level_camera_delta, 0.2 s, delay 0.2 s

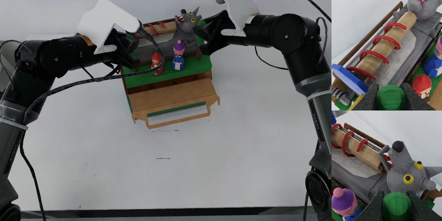R 74 523 441, -63 56 54, 65 1 76, 22. L -86 523 403, 50 62 60, 77 0 -63, 22. Camera 850, -1 91 42, 100 1 0

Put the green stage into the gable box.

R495505497499499502478 L502509500500500499478
